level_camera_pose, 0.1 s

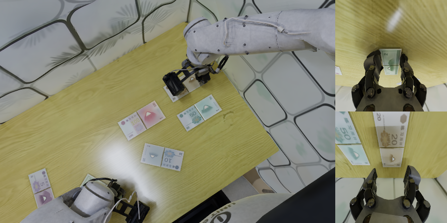R 97 862 337, 1 100 1, -53 0 85, 77. L -177 897 -71, 1 100 -1, -49 0 -87, 48. Camera 912, 0 97 23, 100 0 0
R524715334501600501447500585077 L456724232501600499451500413048

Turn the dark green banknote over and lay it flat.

R521709329495600497447500585077 L457715234504600497454499411040
